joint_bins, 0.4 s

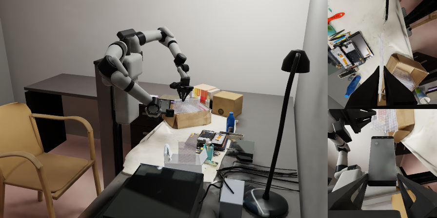R joints -69 68 -96 -106 99 51 -62, 202 -87 238, -32 94 -12, -7 -15 -99, 72. L joints -90 65 -94 -126 11 19 -59, 305 116 234, -7 -16 -99, -89 45 -1, 10. Camera 832 -1654 846, -32 88 -34, 94 34 0

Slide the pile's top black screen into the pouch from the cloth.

128 127 128 129 129 128 129 89 127 129 129 128 128 127 126 0
